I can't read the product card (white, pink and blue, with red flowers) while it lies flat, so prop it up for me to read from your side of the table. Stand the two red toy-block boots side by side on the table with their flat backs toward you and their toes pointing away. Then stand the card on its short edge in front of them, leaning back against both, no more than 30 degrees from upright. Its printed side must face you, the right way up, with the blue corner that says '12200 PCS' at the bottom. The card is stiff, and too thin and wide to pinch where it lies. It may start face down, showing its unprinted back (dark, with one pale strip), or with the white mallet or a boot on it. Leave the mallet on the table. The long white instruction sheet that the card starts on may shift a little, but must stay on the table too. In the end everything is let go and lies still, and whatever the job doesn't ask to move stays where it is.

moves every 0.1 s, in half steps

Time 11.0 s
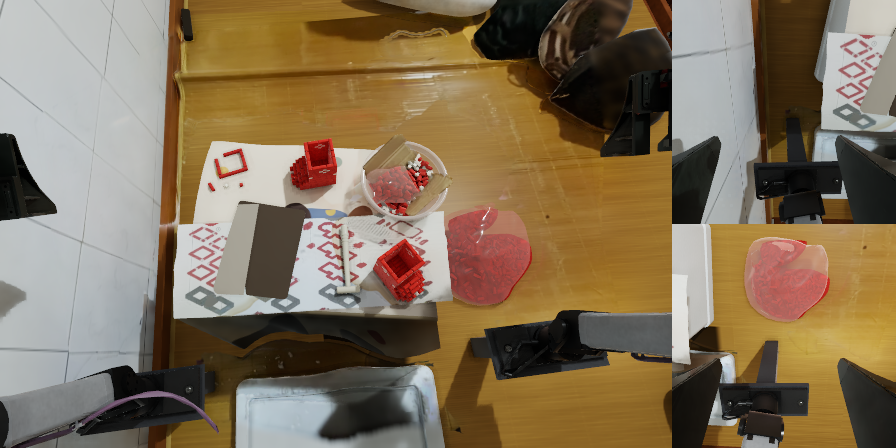C571 R609611317495589545599500511087 L388612293496589545600499510087

L518506510502500501500
L534510517506500502500
L574520538512498502500
L605524548520492502500
L625528554523488501500
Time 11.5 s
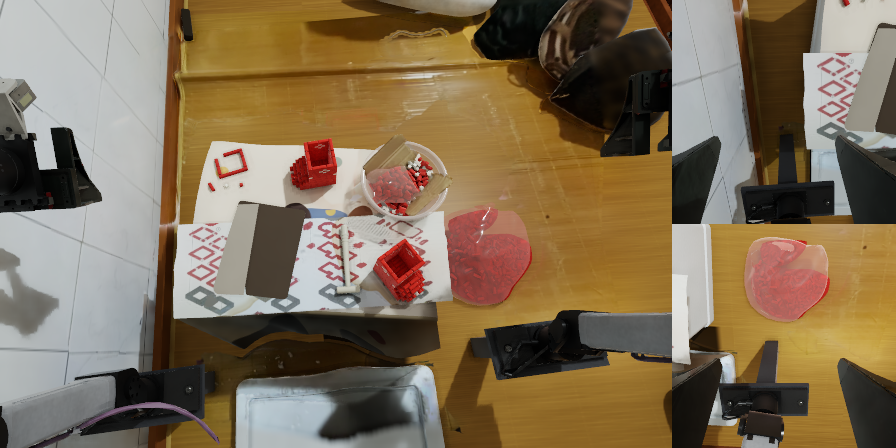C571 R609611317495589545599500511087 L403618302499586551600500503087

L627530555523482501500
L622534557523478501500
L619536561522476503500
L618542565520476502500
L617548568520476504500
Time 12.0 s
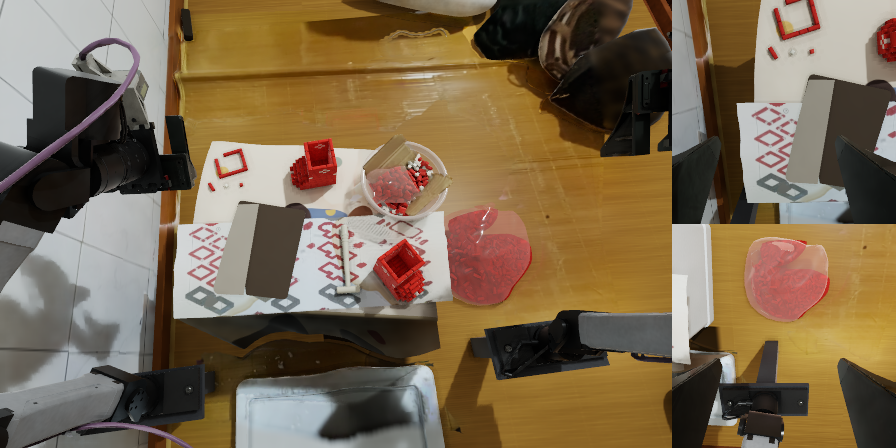C571 R609611317495589545599500511087 L433626316498577564600500504087

L614546570522476505500
L616542572523478505500
L617536575526480504500
L621522580531482501500
L625510583534482500500
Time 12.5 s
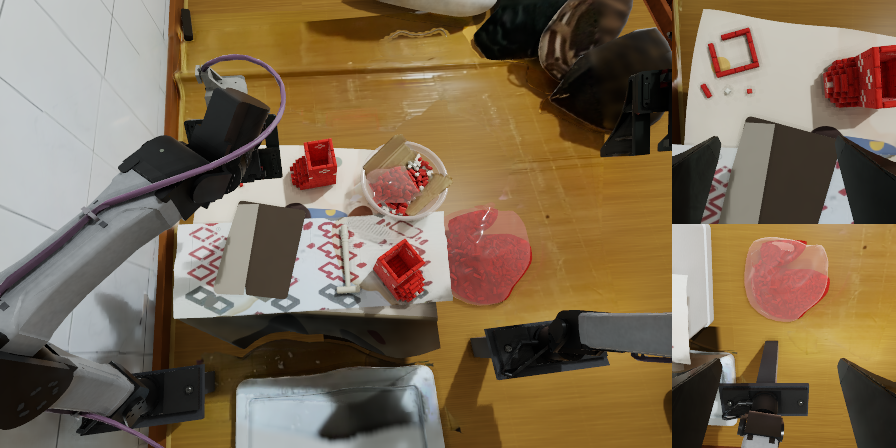C571 R609611317495589545599500511087 L461640330491569572600503509087

L627508584534484500500
L625512583534484500500
L623514581534486500500
L597518566529486501500
L572522552523488499500
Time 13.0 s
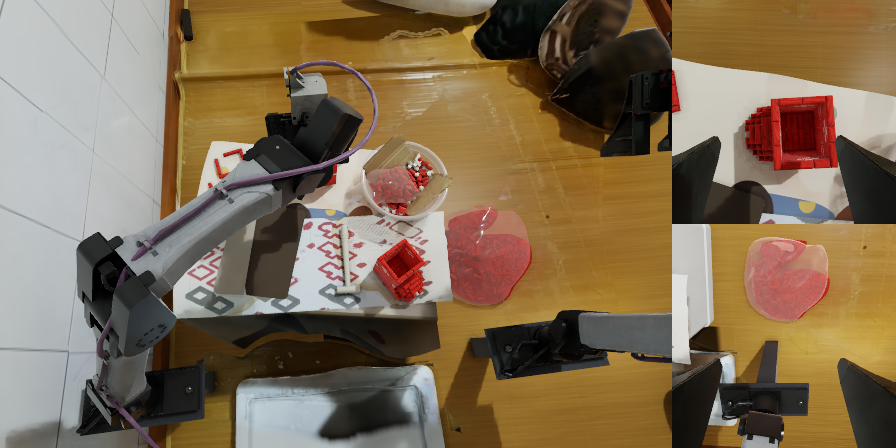C571 R609611317495589545599500511087 L487650344488557581599504512087

L535514534517490499500
L514506523514490496500
L506490514512492495500
L503488509509494497500
L503492505506496500500
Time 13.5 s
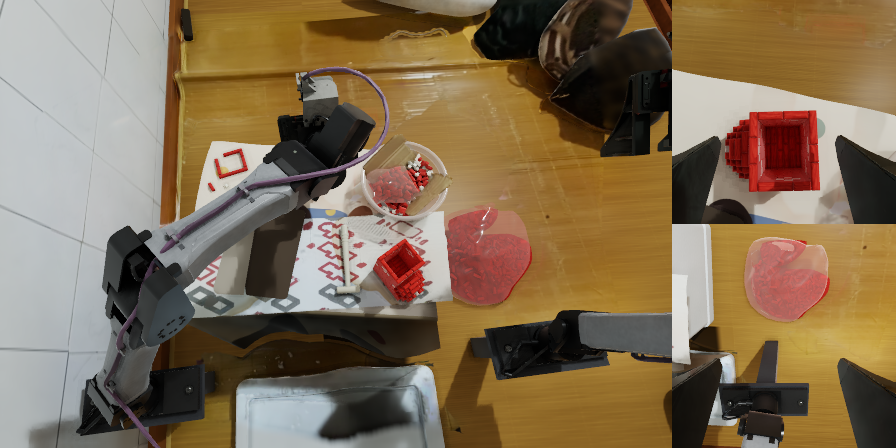C571 R609611317495589545599500511087 L490652347486553584599502515087

L501494503504496499500
L501494503
L501494503
L503496503
L504496501
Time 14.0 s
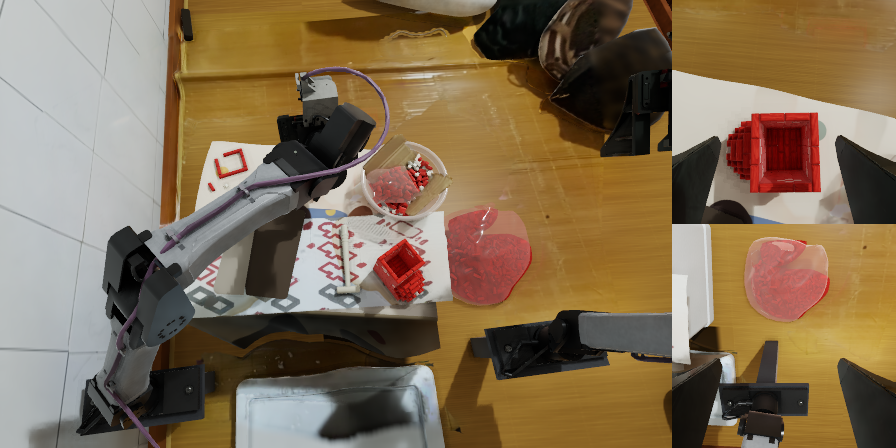C571 R609611317495589545599500511087 L490652347485552584599503516087

L504496501
L503496503
L503496503
L503496503
L503494503
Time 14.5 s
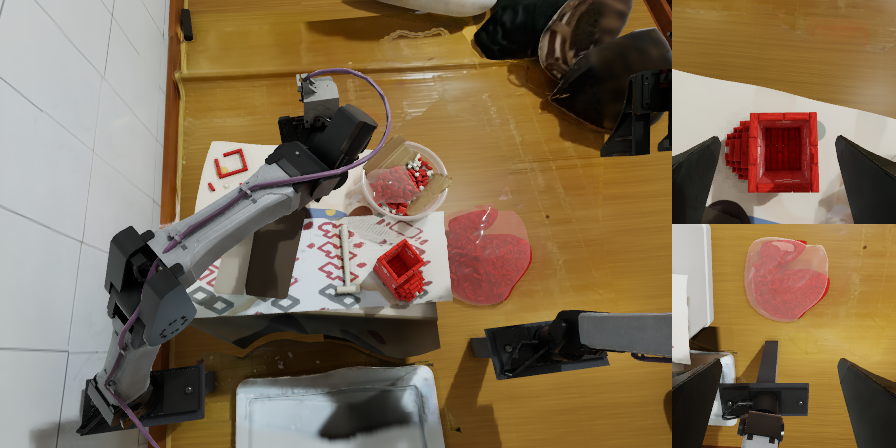C571 R609611317495589545599500511087 L490652347484552584599503517087

L501494503
L501496503
hold
hold
hold
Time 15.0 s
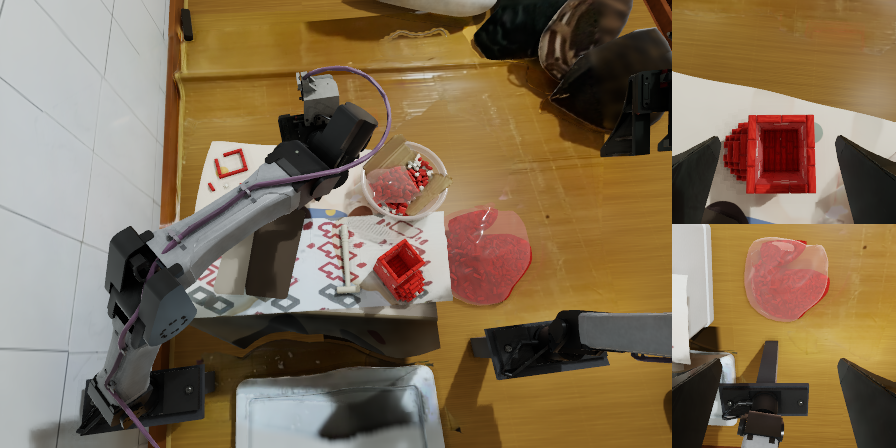C571 R609611317495589545599500511087 L490651347485551585599502517087

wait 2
L501510496
L502518494
L502538492
L500562487
L495582484494500506500
L490586484494500506500
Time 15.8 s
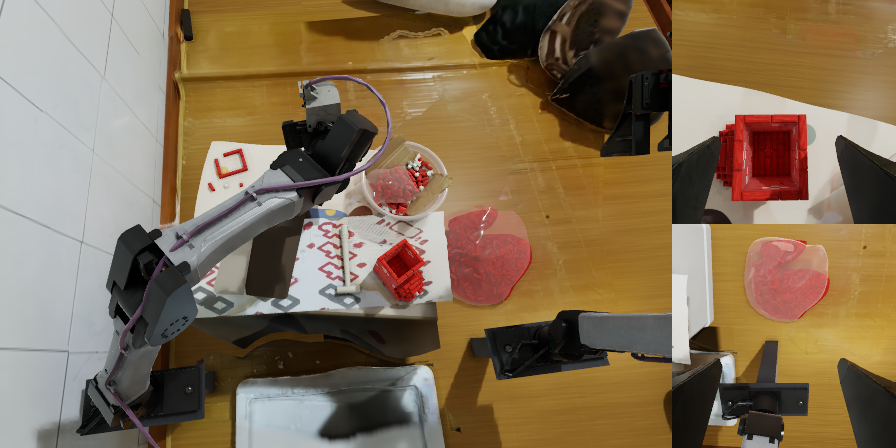C571 R609611317495589545599500511087 L492656348486549586599498517087

L490576484494500506500
L488564484493500508500
L490544486494500506500
L492532487494500506500
L492526487496500505500
